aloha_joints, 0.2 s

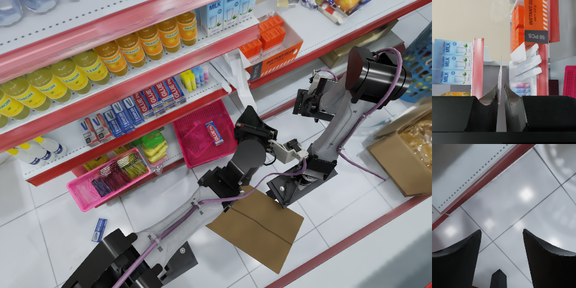R joints -46 114 26 38 -4 -5, 227 -495 324, 48 -41 -78, -64 -77 0, 61. L joints -75 93 50 34 -20 76, 210 -162 644, 58 -81 -13, -24 -1 -97, 7. Camera 14 59 1154, 30 -17 -94, -50 -87 0
[-1.310, 1.615, 0.877, 0.598, -0.357, 1.322, 0.08, -0.810, 1.998, 0.447, 0.661, -0.070, -0.085, 0.70]

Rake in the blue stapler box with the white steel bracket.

[-1.309, 1.761, 0.945, 0.702, -0.430, 1.368, 0.00, -0.810, 1.998, 0.447, 0.661, -0.070, -0.085, 0.71]
